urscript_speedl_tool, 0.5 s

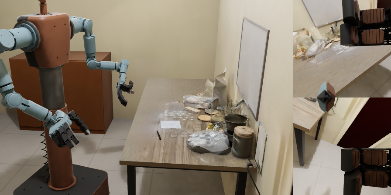R -298 662 1258, 71 70 0, 12 -11 99, 145, tips -79 -43 124, -125 -204 92, -101 -217 86, -14 -82 62, 5 -92 53. L -104 734 2077, 90 42 8, 3 12 -99, 147, tips -81 47 121, -118 210 87, -92 222 82, -12 82 61, 8 92 53. Base. Head 0 39. Camera 840, 0 34 94, 100 0 0

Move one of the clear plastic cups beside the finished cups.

speedl(in_tool([0.000, 0.000, 0.000, 0.00, 0.00, 0.00]), a=5) # right
rq_move(2) # right
set_thumb([0.000, 0.000, 0.000]) # right
set_index([0.000, 0.000, 0.000]) # right
set_middle([0.000, 0.000, 0.000]) # right
set_ring([0.000, 0.000, 0.000]) # right
set_little([0.000, 0.000, 0.000]) # right
speedl(in_tool([0.000, 0.000, 0.000, 0.00, 0.00, 0.00]), a=5) # left
rq_move(1) # left
set_thumb([0.000, 0.000, 0.000]) # left
set_index([0.000, 0.000, 0.000]) # left
set_middle([0.000, 0.000, 0.000]) # left
set_ring([0.000, 0.000, 0.000]) # left
set_little([0.000, 0.000, 0.000]) # left
set_base([0.049, 0.003, -0.090])
set_head([0.00, 0.00])
